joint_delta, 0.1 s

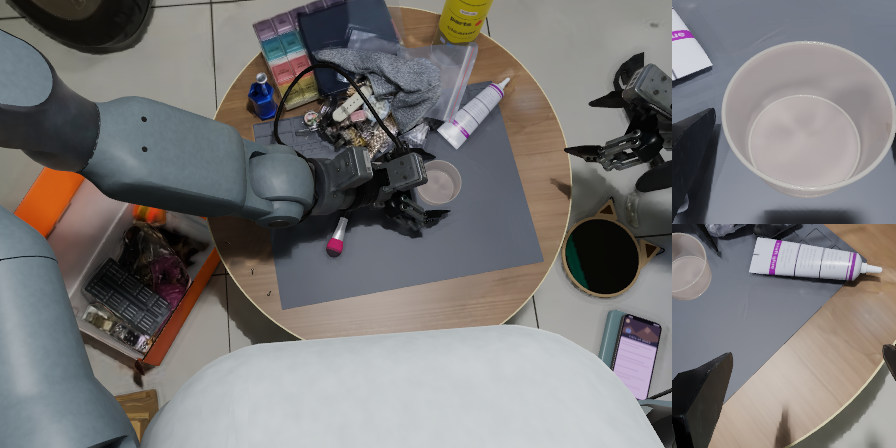R joints -150 11 108 113 46 -29 -50, 377 -336 153, 33 47 -82, 82 -57 0, 76. L joints 154 71 -71 -103 -79 -13 -8, 349 -165 19, 12 -81 -57, -99 -14 0, 87. Camera 103 15 915, 21 -2 -98, -8 -100 0

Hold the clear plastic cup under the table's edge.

R500500500500500500500499 L499500500500500500500499
